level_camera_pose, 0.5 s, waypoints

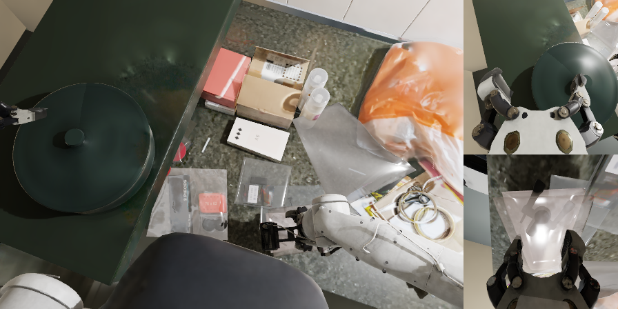R 178 937 59, -14 99 -2, -9 1 100, 79. L -398 570 295, 51 58 63, 80 -3 -60, 120. Camera 987, 0 96 29, 100 0 0
R544734265486599498491501600079 L400643324551558563580497440120

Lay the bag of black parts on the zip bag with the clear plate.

R545736275486599498483500599060
